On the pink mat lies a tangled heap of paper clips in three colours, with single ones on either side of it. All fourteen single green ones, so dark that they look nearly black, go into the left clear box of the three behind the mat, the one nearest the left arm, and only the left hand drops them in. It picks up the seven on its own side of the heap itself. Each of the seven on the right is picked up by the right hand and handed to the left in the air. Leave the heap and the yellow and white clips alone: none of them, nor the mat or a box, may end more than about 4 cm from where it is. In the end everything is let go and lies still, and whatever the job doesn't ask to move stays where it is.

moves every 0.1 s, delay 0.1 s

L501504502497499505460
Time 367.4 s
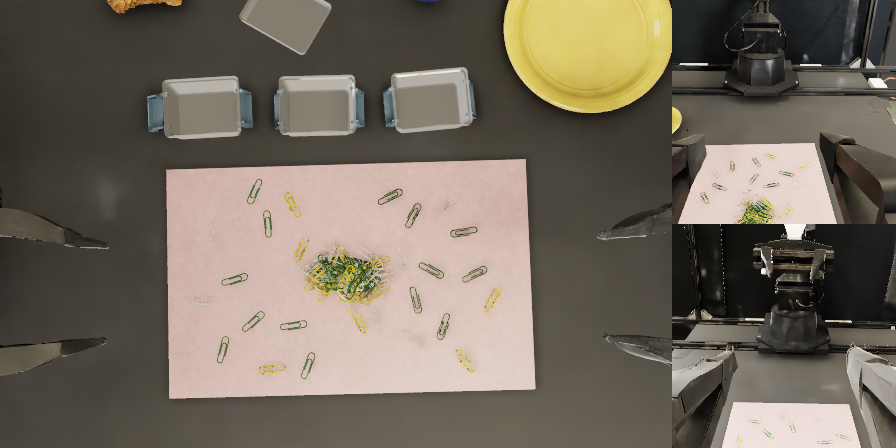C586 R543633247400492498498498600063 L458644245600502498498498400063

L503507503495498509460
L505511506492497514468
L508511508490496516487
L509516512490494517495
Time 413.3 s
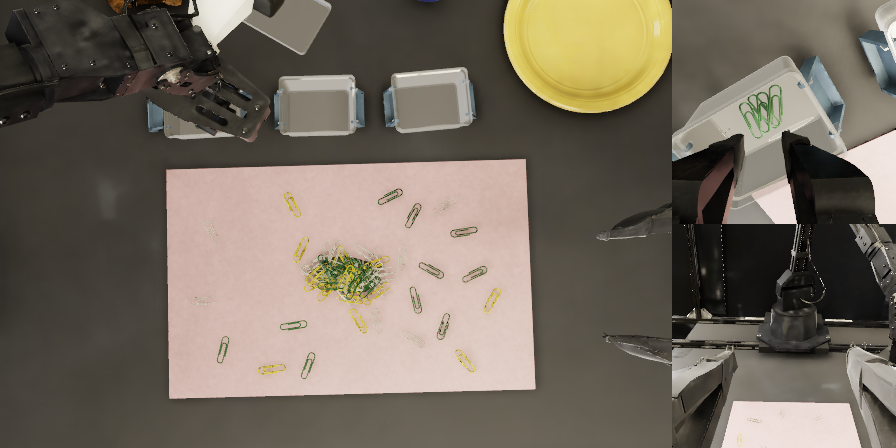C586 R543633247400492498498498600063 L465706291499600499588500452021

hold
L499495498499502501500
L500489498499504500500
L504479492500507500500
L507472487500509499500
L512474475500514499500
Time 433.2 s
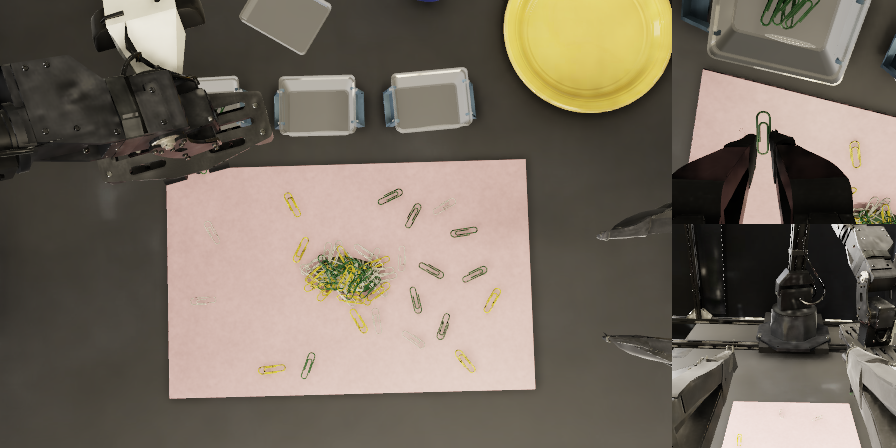C586 R543633247400492498498498600063 L465698278497600497596504529007

L506499528502493497500
L506502522502495498500
L505504519501496498500
L505505518501496497500
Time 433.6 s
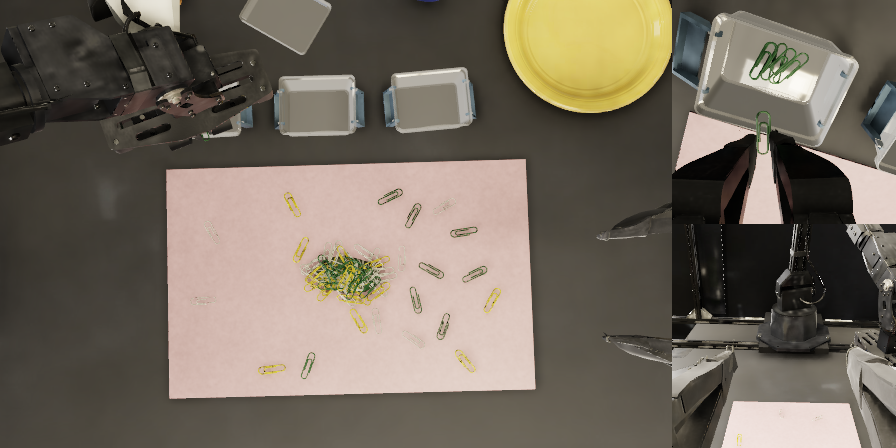C586 R543633247400492498498498600063 L465701285497600497593504536007

L506503517502497497500
L506501514502497497500
L505500511502498498500
L505499509502499498500
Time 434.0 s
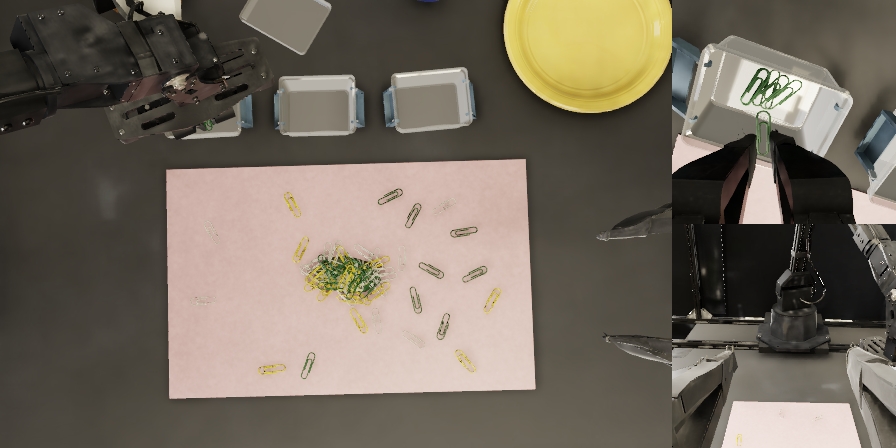C586 R543633247400492498498498600063 L465705288497600497592504539007

L505501509502499498500
L505502509502499497500
L505501509502499497500
L503499507
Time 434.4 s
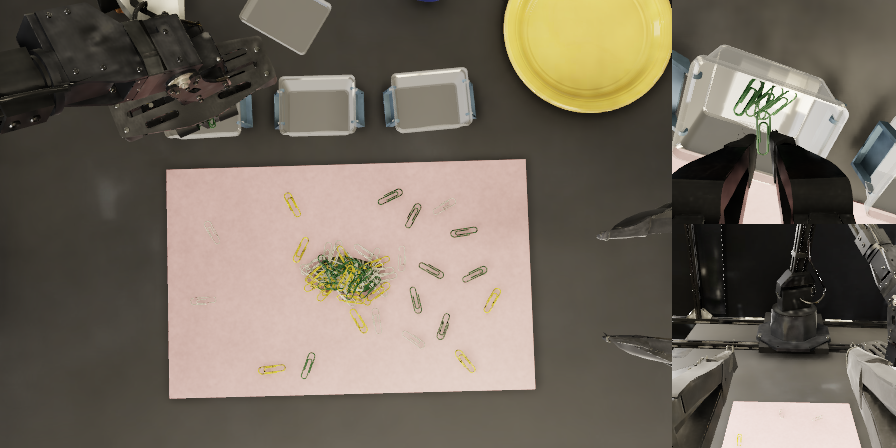C586 R543633247400492498498498600063 L466707289498600498592503539007

L502497506
L501496505
L501496506
L501496505
L501496505
L501496504
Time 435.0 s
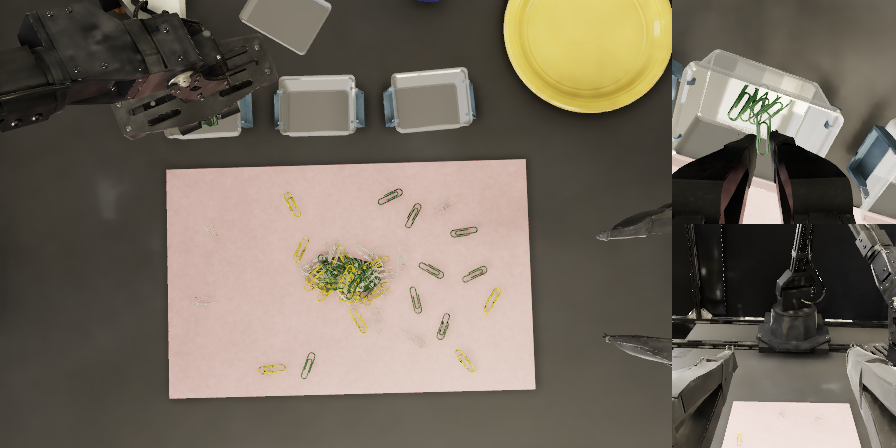C586 R543633247400492498498498600063 L466707290498600498592502539007

L501496503
L502496502
L502496502
L502496501
L502497501
L502498501
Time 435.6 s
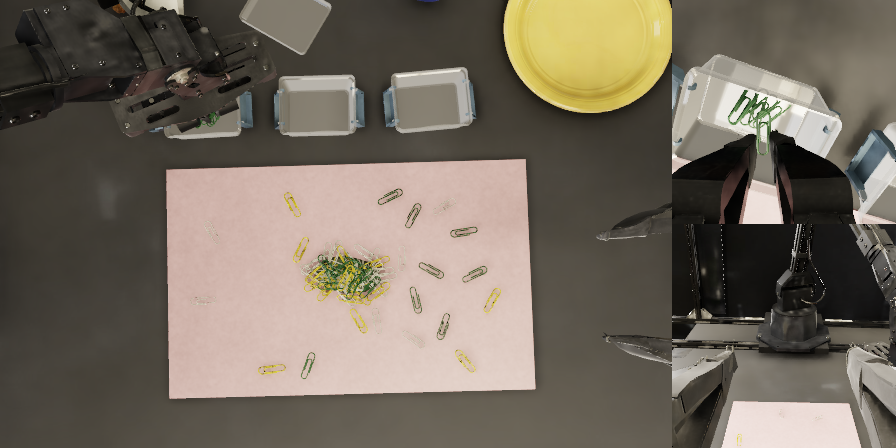C586 R543633247400492498498498600063 L466707291499600498592502539007

L502498501
L502499501
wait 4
L500500500500500500515
L500500500500500500515
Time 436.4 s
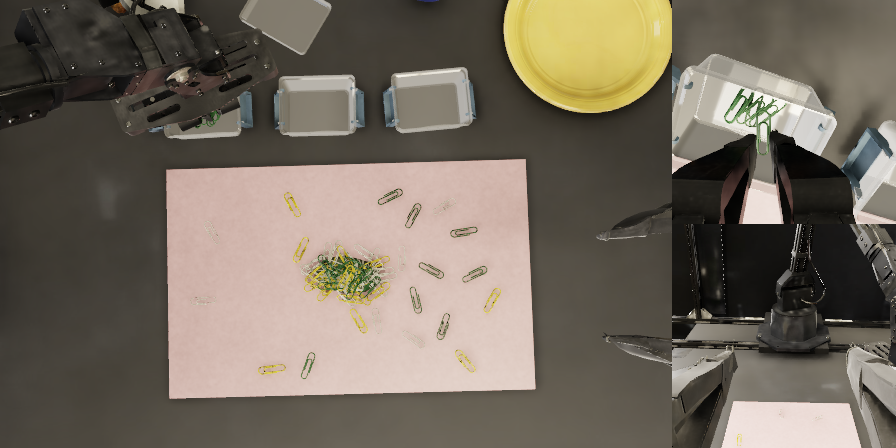C586 R543633247400492498498498600063 L466706291499600499592501539009

L500500500500500500510
hold
hold
hold
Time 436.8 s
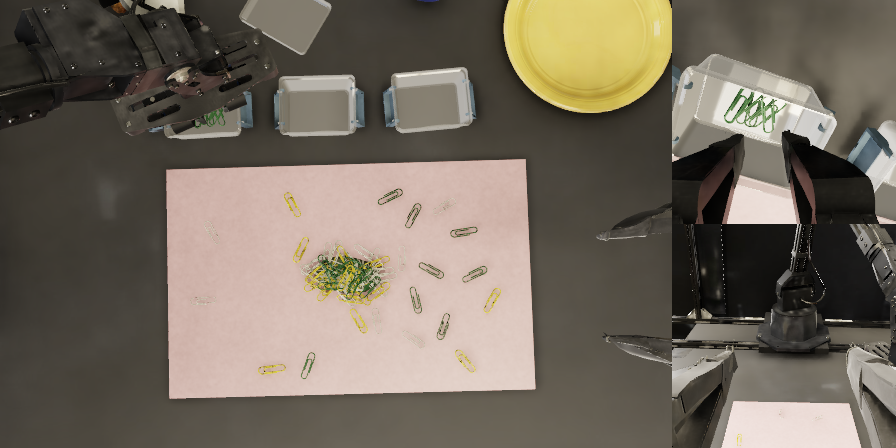C586 R543633247400492498498498600063 L466706291499600499592501539021

hold
L501492498
L501485497500501500500
L504477486499505500500
L509471475499509500500
L513477464499512501500
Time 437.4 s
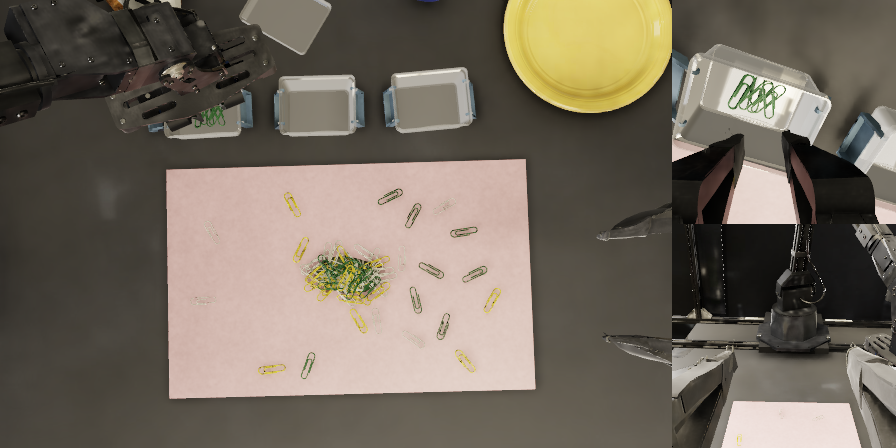C586 R543633247400492498498498600063 L467701290500600499593501537021

L515484458500514501500
L516490456500515500500
L510494471500510500500
L510497471500510500500
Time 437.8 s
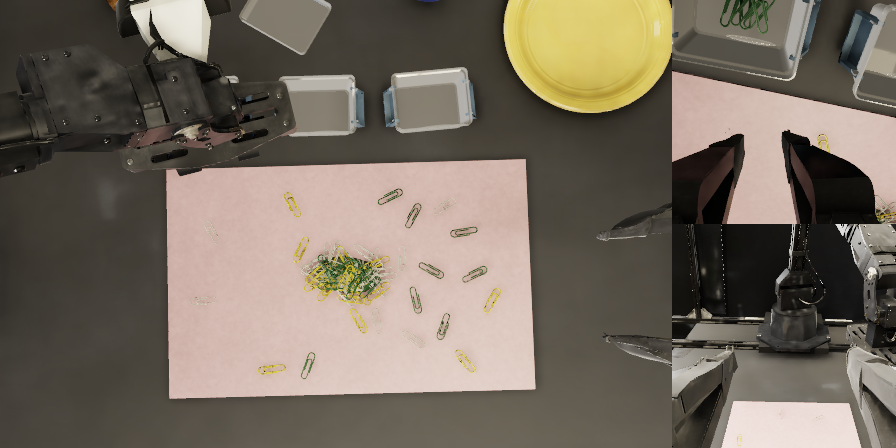C586 R543633247400492498498498600063 L472695277499600499597501523021

L512500468500511501500
L515501459500514501500
L510501469499510501500
L509506470499510501500
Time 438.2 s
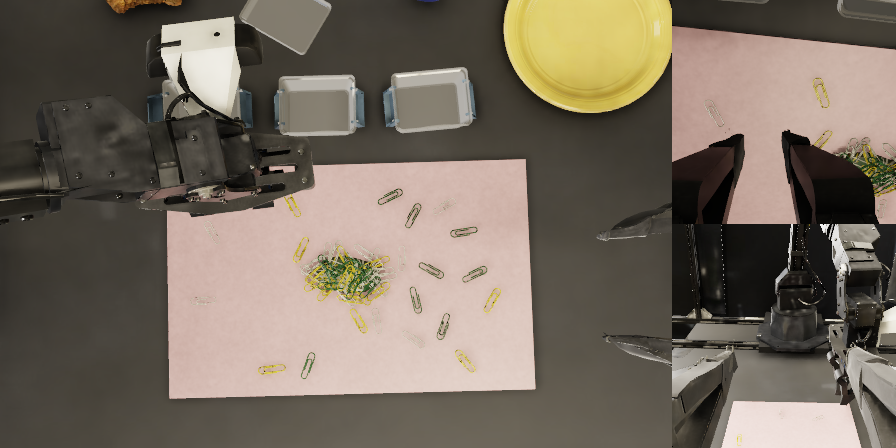C586 R543633247400492498498498600063 L476694267500600499599500511021

L510509468500511502500
L513512459500514502500
L510510468500510502500
L510511470500509502500
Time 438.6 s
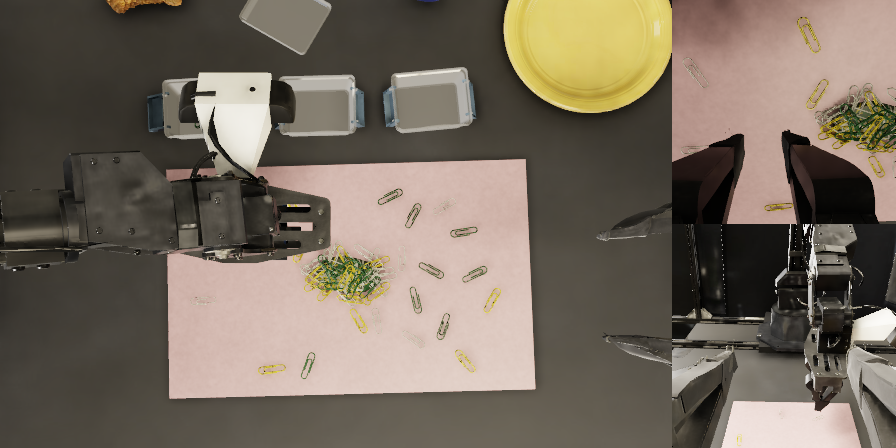C586 R543633247400492498498498600063 L479695256500600499600500498021

L512512467500510501500
L513514460500512502500
L509511469500510501500
L508512470500509502500
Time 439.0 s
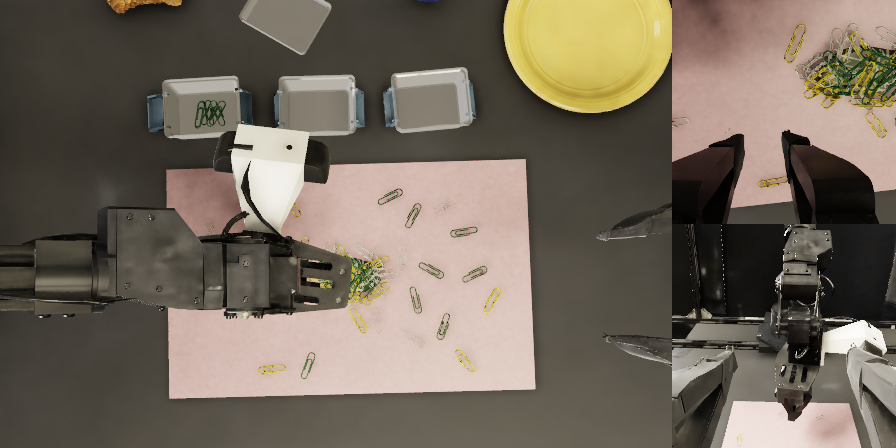C586 R543633247400492498498498600063 L483697246500600499599500487021

L510516468500509502500
L513518461500511501500
L508513469500509501500
L507515472500508501500
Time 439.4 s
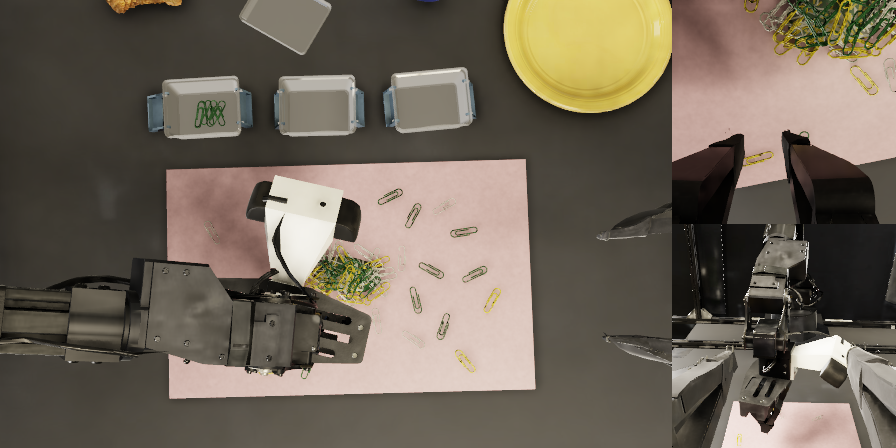C586 R543633247400492498498498600063 L487700236499600500597501477021

L508517474500507502500
L508518473500507502500
L506515475500507501500
L503517483500504501500
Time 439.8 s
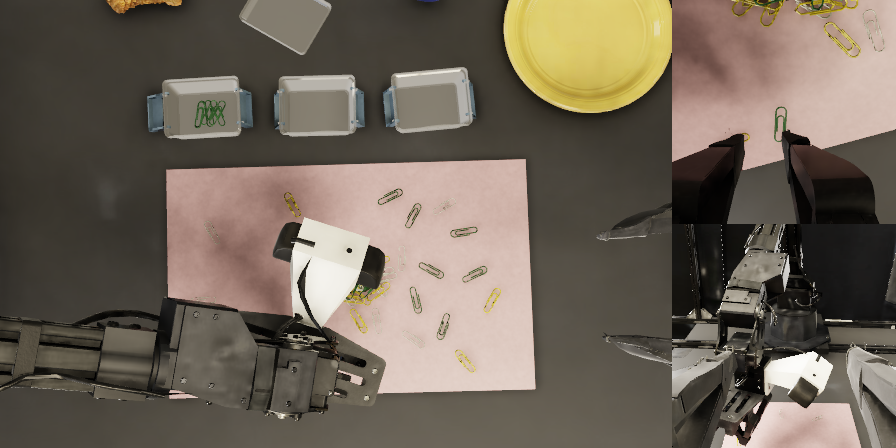C586 R543633247400492498498498600063 L490704229499600500595501469021

L501518489
L499518493
L499516494
L499515494500502501500
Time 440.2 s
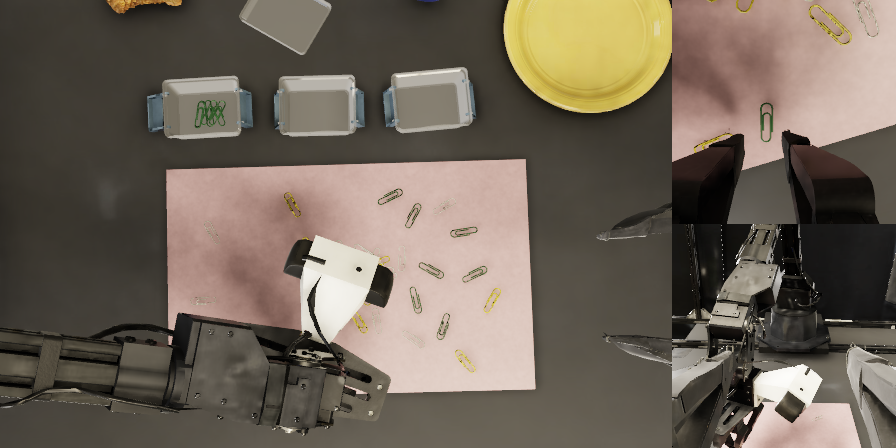C586 R543633247400492498498498600063 L491708226499600500594501467021

L497513494
L496513494
L496514495
L495514496
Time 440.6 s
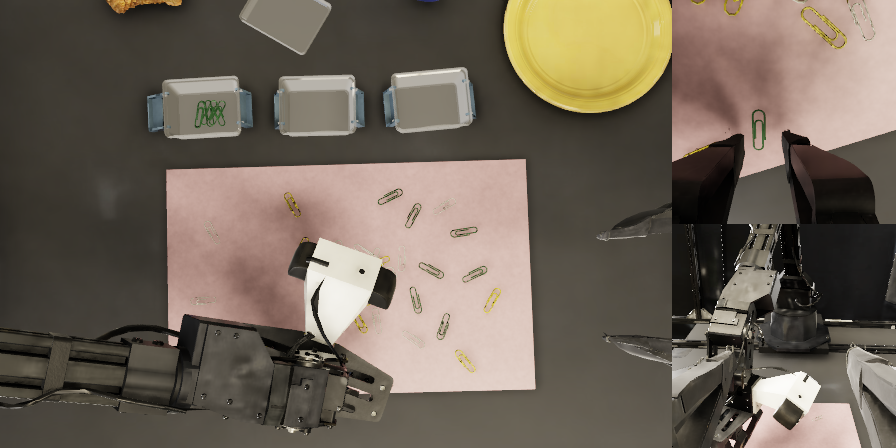C586 R543633247400492498498498600063 L492710226500600500594500467021

L494512495
L493510496
L493509496
L492509497500501503500
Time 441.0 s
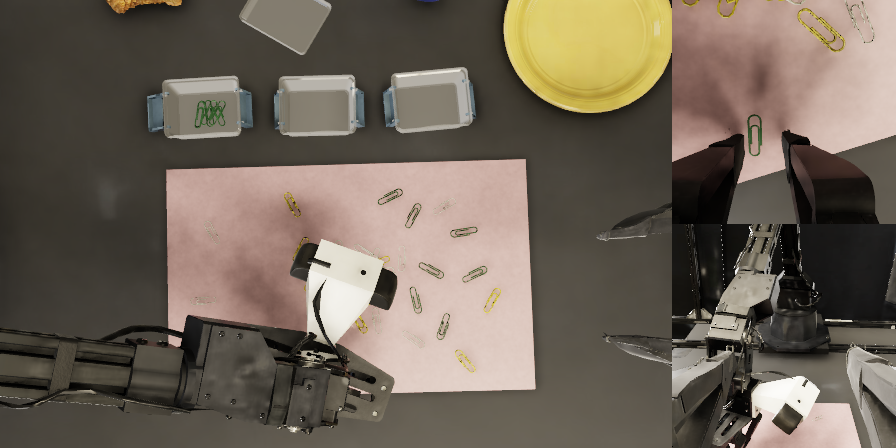C586 R543633247400492498498498600063 L493712226500600499594499467021

L493508497
L493508497
L495506497
L497504497
L498503498
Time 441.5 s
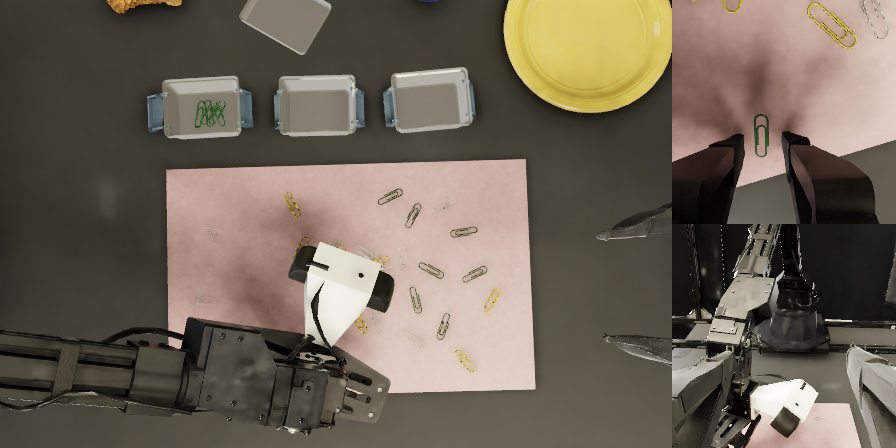C586 R543633247400492498498498600063 L491713225499600499594501466021

L498503499
L497503498
L498502499
L498502499
hold
hold
L499501499
L498502500
L499501499
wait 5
L499502499500500500486
L499503499500500500486
L498502500500500501492
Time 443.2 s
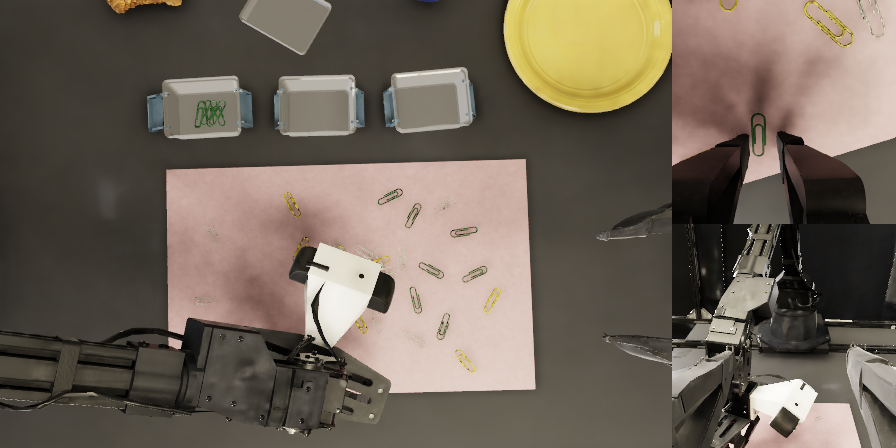C586 R543633247400492498498498600063 L492713225499600499594500466011

L498502501
L498502501
L498502501
L498502502
L499502501
L498503501
L499502501
L498502501
L498502501
L499502501
L498502501
L498503501
L498502501
L498503502
L498502501
L498503501
L499502502
L498502501
L498503501
R498504502502501495460 L497497503501502501500
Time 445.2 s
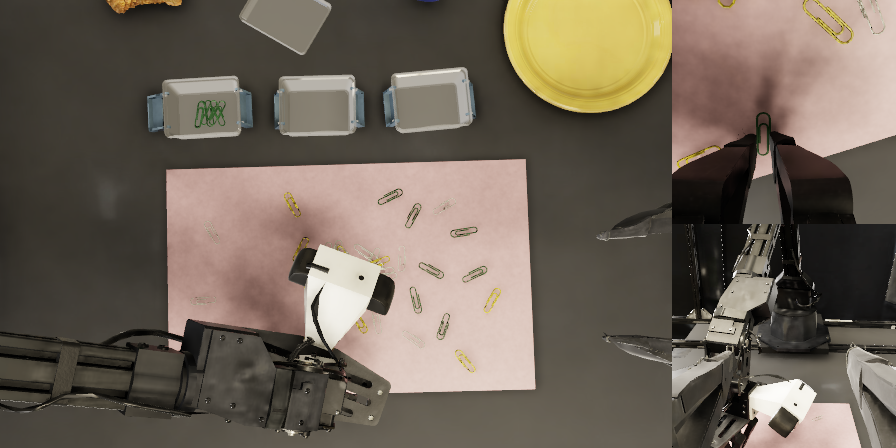C586 R543633247400492498498498600063 L492713224499600499594500466007

R495509503504501489460 L497493504500504501500
R491516506507502484469 L495485511500506501500
R488520509509503481488 L494478518500505500500
R485527513508504479500 L493471529500502498500
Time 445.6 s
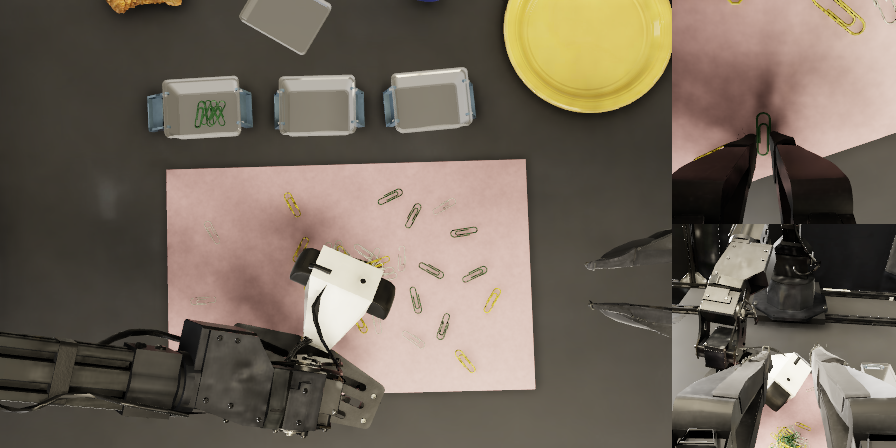C586 R541638247400506499498493600021 L489713225496600500591504459007

R483531515508504478500 L495466537500500496500
R488520511505503486500 L499473531500499496500
R487519511505502486500 L498476532500499496500
R484524512506501484500 L494476535500499496500
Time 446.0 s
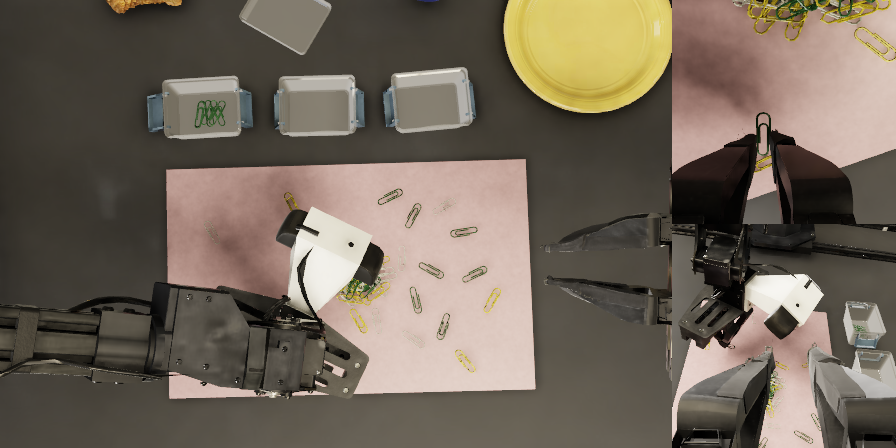C586 R537648251404529503499484599020 L485707233495600499590504457007

R488518511505501488500 L497478529500498496500
R488519511503501487500 L496480533500497496500
R486524512504501484500 L494479536500498497500
R489519510503501487500 L496482529500498497500
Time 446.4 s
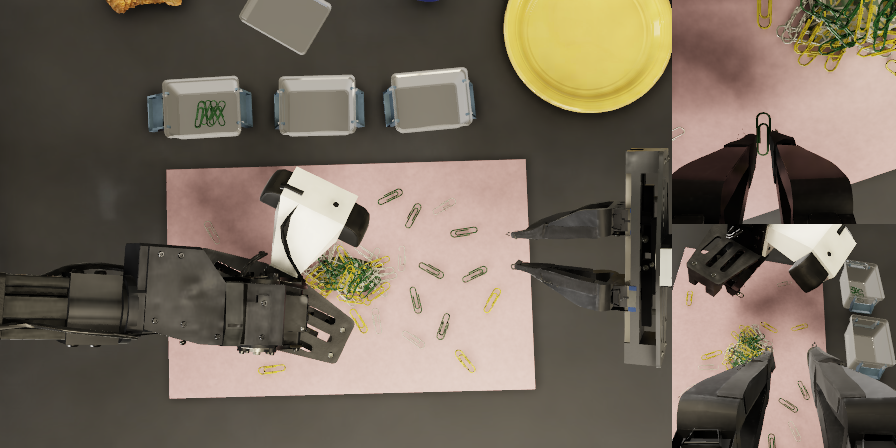C586 R532656254411546506495478597020 L482703242495600499590504456007

R488520511503501487500 L495482535500497496500
R486523513504500484500 L492483537501497496500
R489518510503500487500 L495484530501497496500
R489519510502499487500 L494484534501496496500
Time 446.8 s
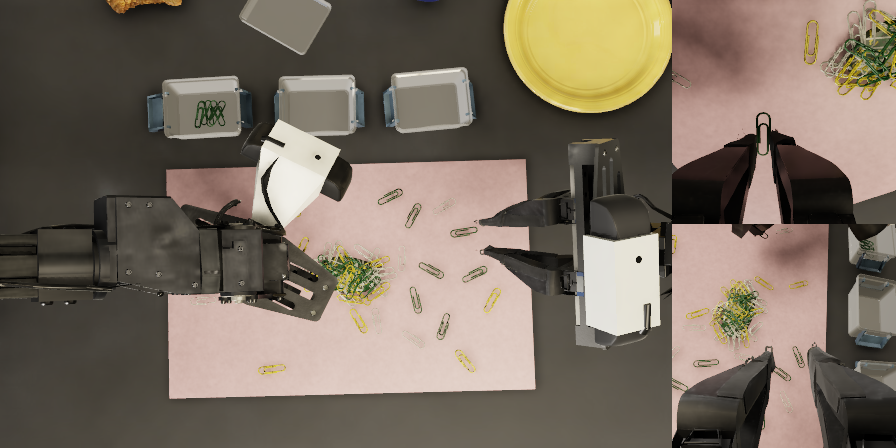C586 R528665257422561508491475596020 L478701251495600498590503457007

R486523512503498484500 L492485538501497497500
R489517511502500488500 L495486531501497497500
R489519511501500487500 L493487536501496497500
R486523511502498484500 L491487538501497496500
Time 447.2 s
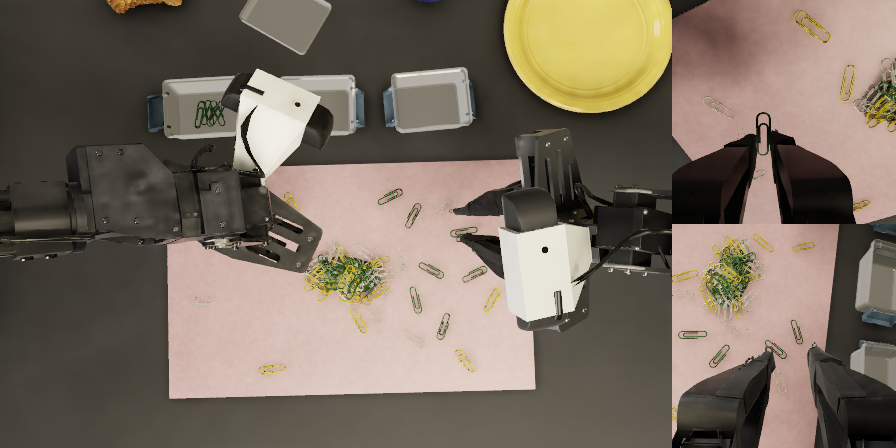C586 R524674260434574509484475595020 L475699260496600498591503459007

R490517510501499488500 L493489532501497497500
R489518510501498487500 L492490535501495497500
R487523512501497485500 L491491538501496497500
R490517509501498488500 L494490531501497496500
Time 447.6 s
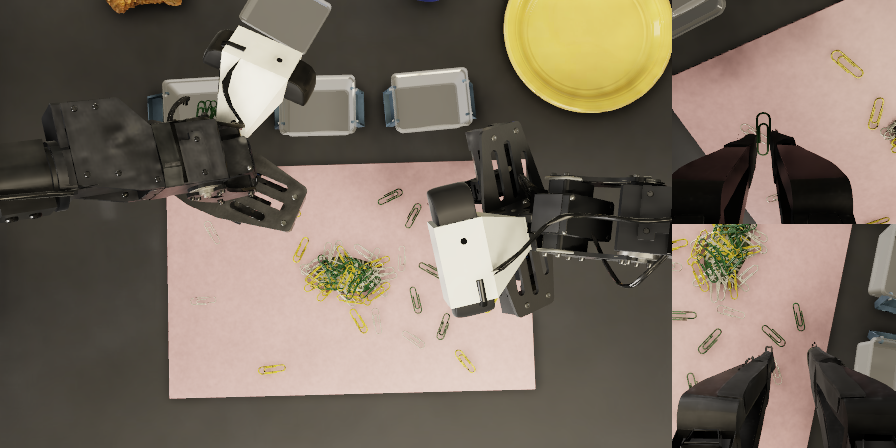C586 R520683262448585508476477594020 L472698269496600497592503460007

R490518510500498487500 L492493535502495496500
R488521510500496485500 L491496537502496497500
R490516509500497489500 L493496531502497497500
R491514509499498490500 L493499531502497497500
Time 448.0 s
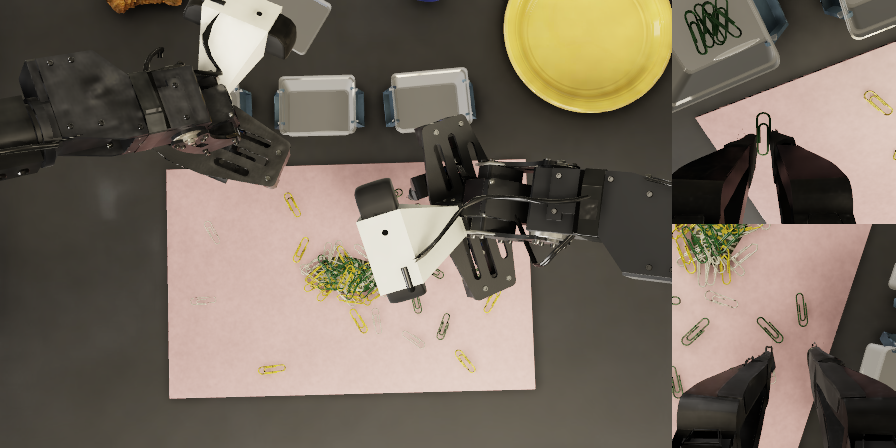C586 R517692265465593506468481593020 L468699279496600497593502463007

R491514507499497489500 L494502527501498497500
R492514508499497489500 L494504526501498498500
R495507506500498493500 L495504522501497498500
R495504505499498493500 L496505517501499498500
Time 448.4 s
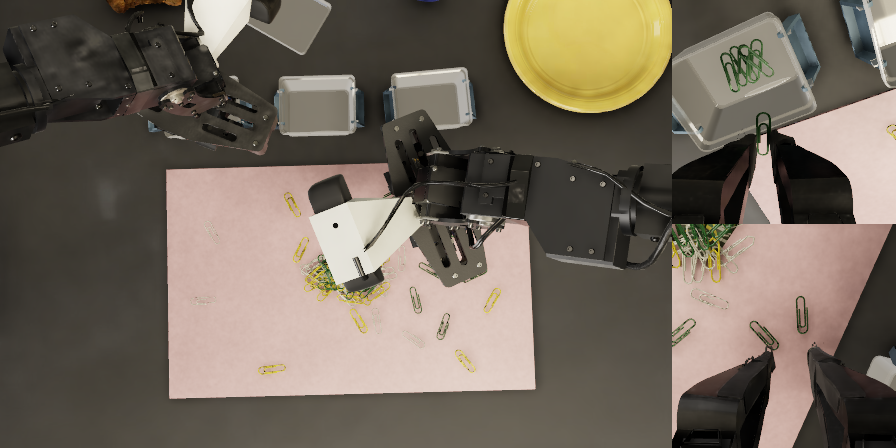C586 R514699267478598504462487592020 L466701286498600497593501464007

R496503505499497492500 L498506514501501498500
R497503505499497492500 L499506513
R497501505499498494500 L499506513501501499500
R497499504499498495500 L499504512
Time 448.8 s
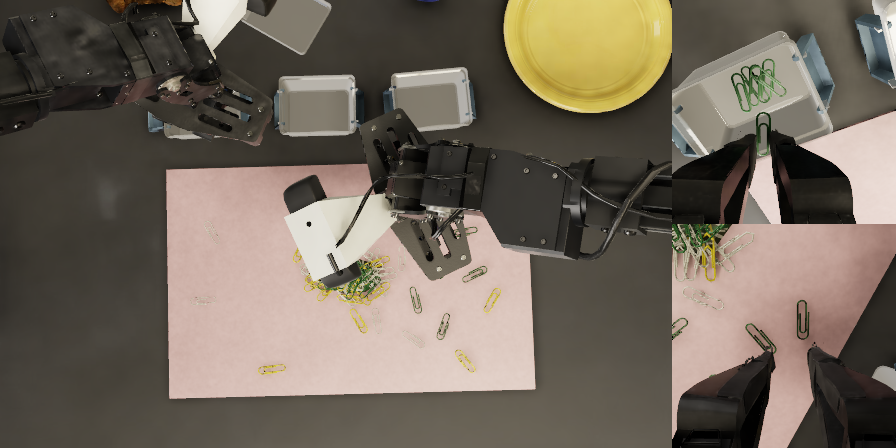C586 R514703268489599503457493590020 L465704288498600497592501461007

R497499503499498494500 L500504510501501499500
R498500503498497492500 L500504511502503498500
R499499503498497492500 L500504509502503498500
R498495502499498496500 L500500509
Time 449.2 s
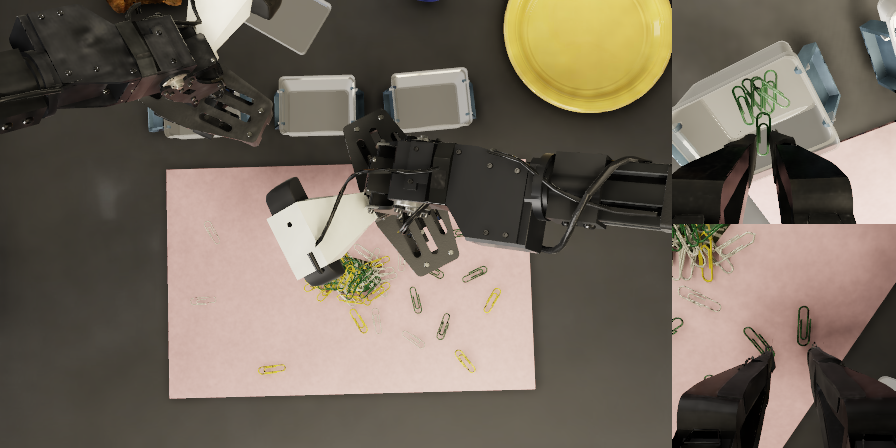C586 R513706268499600501453499589020 L465706289498600497591501458007

R498493502 L500499509
R498491502 L500497509
R498491502 L500497509
R498491503 L500496509
R498491502 L500496509
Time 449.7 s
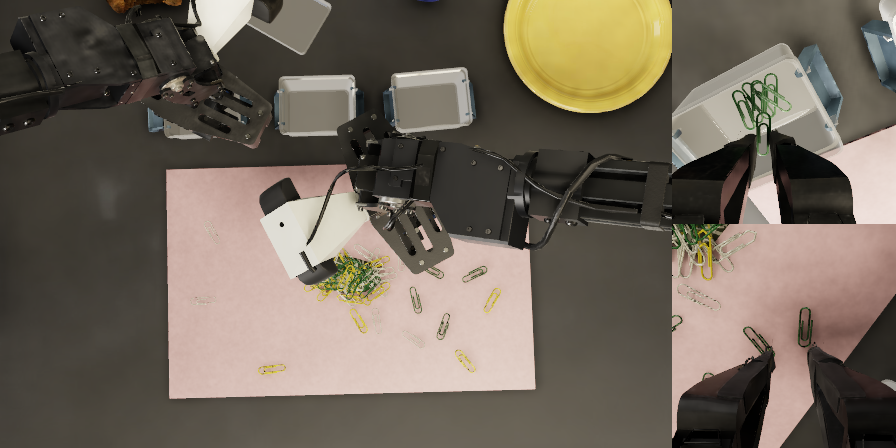C586 R513707268503600500453501588020 L464707289498600498590501456007

R499492502 L501496507
R498492502 L502497505
R499493501 L503496503
R499494500 L503497502
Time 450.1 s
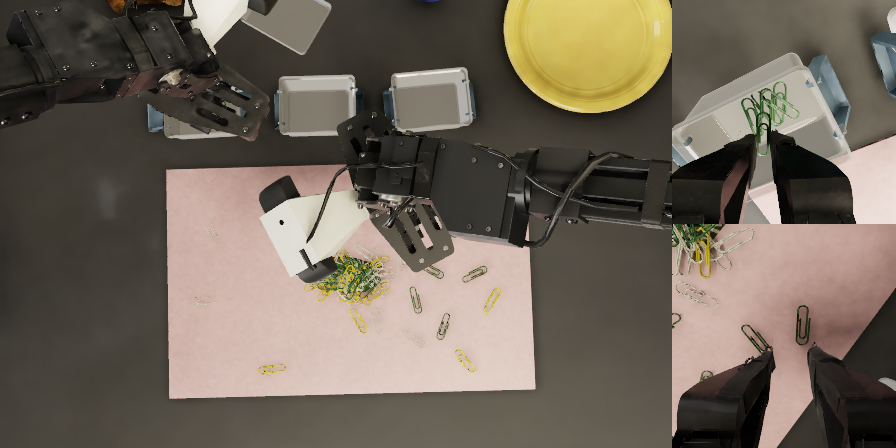C586 R513706269503600500453501588020 L464707290498600498590501457007

R498495500 L502497502
R499498500 L502498501
L502498501
L501498500
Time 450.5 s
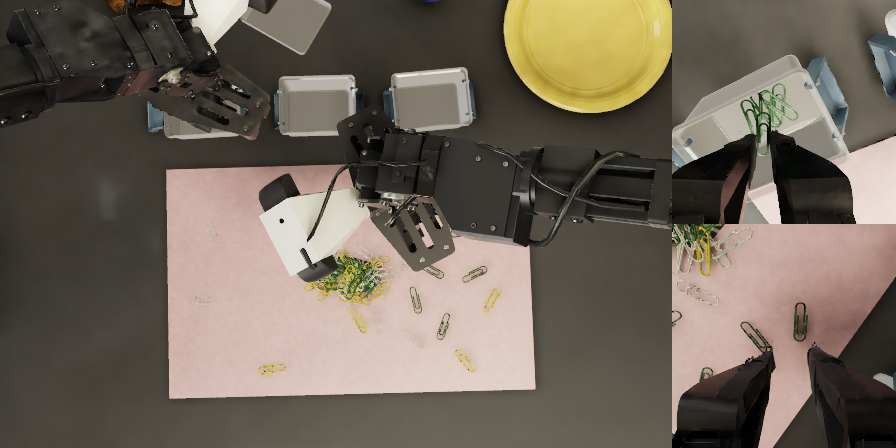C586 R513705269502600500453501588020 L464707291498600498590501457007

hold
hold
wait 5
R502507503 L500501500500500500511
R503513505500501500500 L500500500500500500511
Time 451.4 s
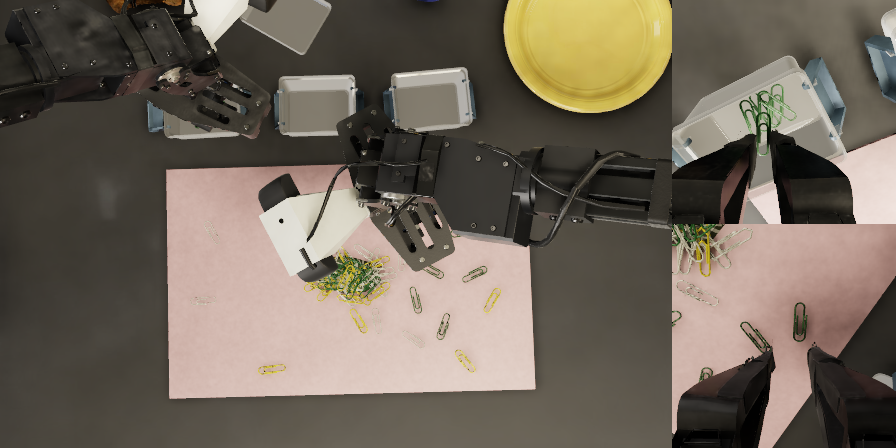C586 R513705269501600500453500588020 L465706291499600499590500457008

R505517506 L500500500500500500508
R507516504499502498500
R509518502499501496500
R509520500499501496500
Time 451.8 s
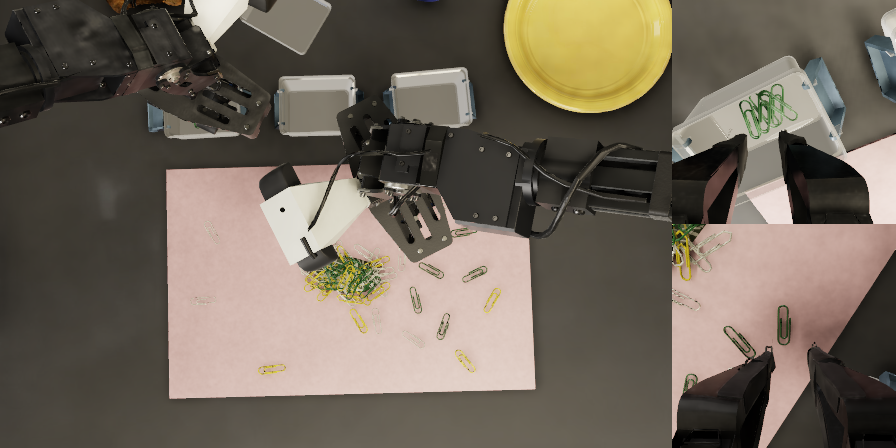C586 R512706271498600501454498589020 L465706291499600499590500457017

R509522499499501496500
R509521499500500496500
R509521498499500496500
R509522498499500496500
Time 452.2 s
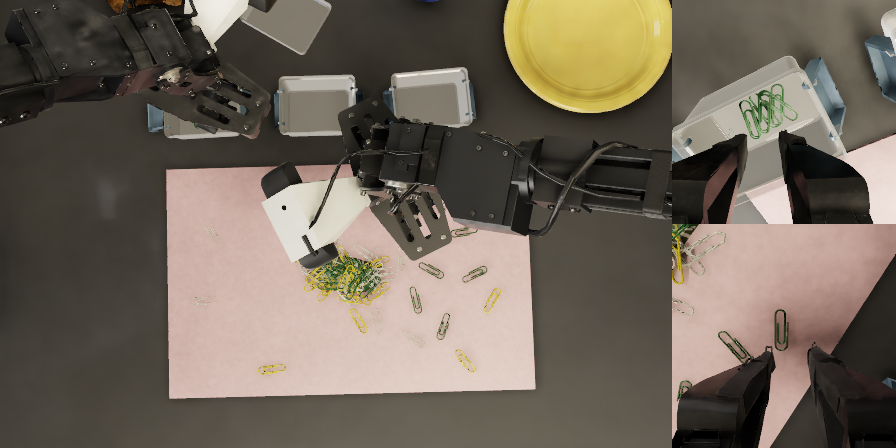C586 R512708271498600501454498589020 L465706291499600499590500457017

R509520498499500496500
R509517498499500496500
R509514498499500496500
R508513498499500496500
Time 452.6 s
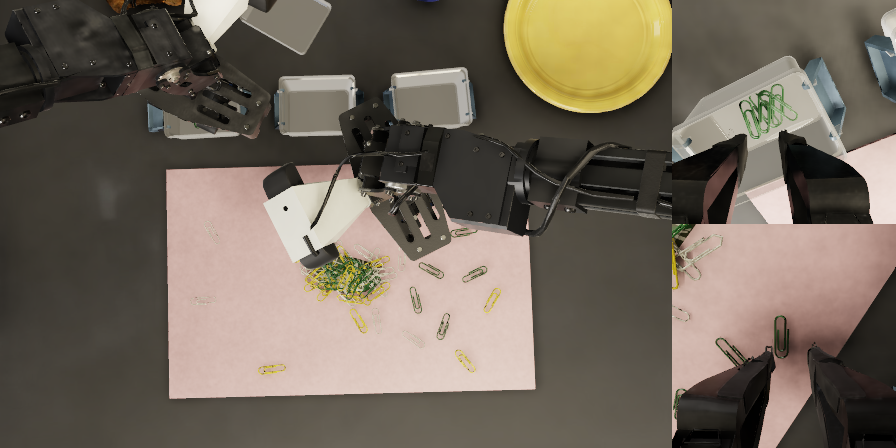C586 R512710271498600501454499589020 L465706291499600499590500457017

R509514498499500496500
R509514498499500496500
R507510499
R504506499
R502503499
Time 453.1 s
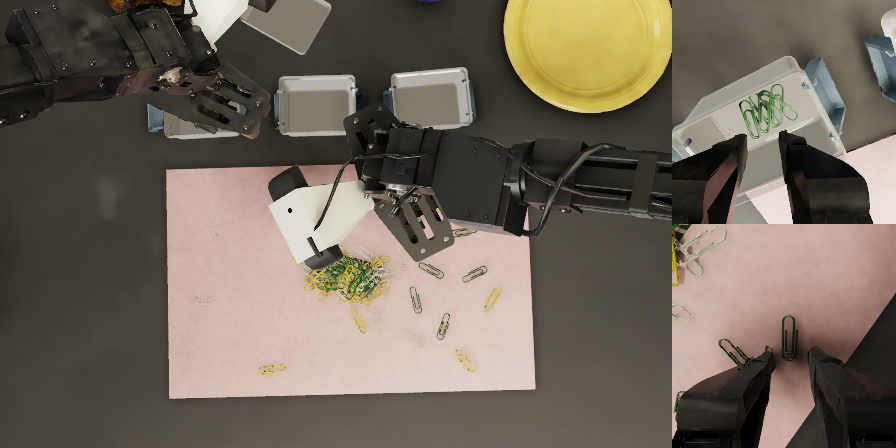C586 R514713271501600500454500589020 L465706291499600499590500457017

R502502499
R501502500
R502503500
R502502499
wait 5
R500502500500501500488
R500503500500501499488
R500502499500500499494
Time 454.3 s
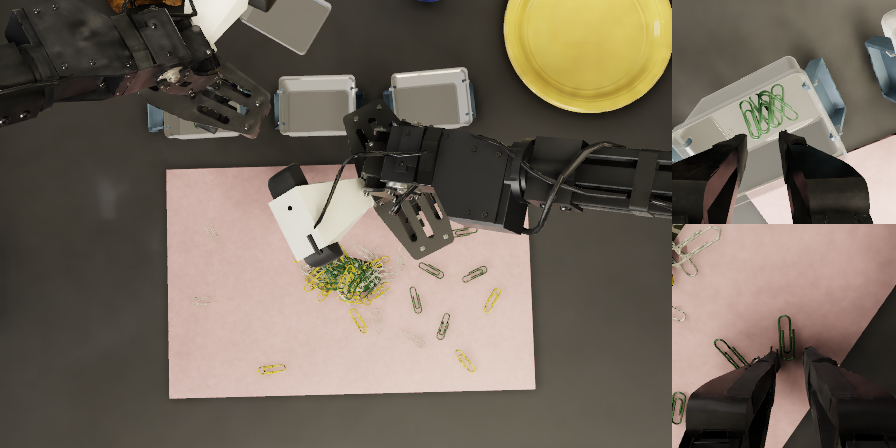C586 R514713272500600500455500589011 L464706291499600499590500457017

R501502497
R501503498
R502503497
R501502497
R501502498
R500502498
R501502498
R502503497
R501503497
R501502498
R502504497
R501502498
R501503497
R502504498
R501502498
R501502497
R502503497
R502503498
R501502498
R501502497
R501503498
R501502498
R501500497501502502500 L501496499501503498500
R501498497501503504500 L500492499503506495500
R500493497502505508500 L502484497505510493500
